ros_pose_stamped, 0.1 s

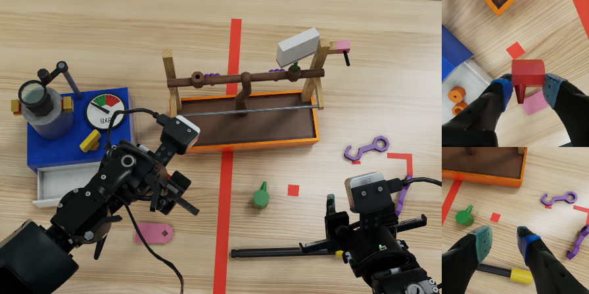R 253 -176 149, 74 22 -64, 28 -96 0, 23. L 279 90 69, 20 -9 -98, -54 -84 -3, 30. Camera 54 -15 910, 33 2 -94, 6 -100 0
right_pose: {position: {x: 0.2528, y: -0.1756, z: 0.1485}, orientation: {x: -0.896, y: -0.131, z: -0.420, w: 0.059}}
right_gripper: {position: 0.0226}
left_pose: {position: {x: 0.2795, y: 0.0901, z: 0.0695}, orientation: {x: 0.953, y: -0.281, z: 0.109, w: 0.014}}
left_gripper: {position: 0.0296}

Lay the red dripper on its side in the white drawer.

right_pose: {position: {x: 0.2528, y: -0.1757, z: 0.1486}, orientation: {x: -0.896, y: -0.132, z: -0.421, w: 0.058}}
right_gripper: {position: 0.0224}
left_pose: {position: {x: 0.2804, y: 0.1202, z: 0.0784}, orientation: {x: 0.964, y: -0.216, z: 0.155, w: 0.007}}
left_gripper: {position: 0.0001}
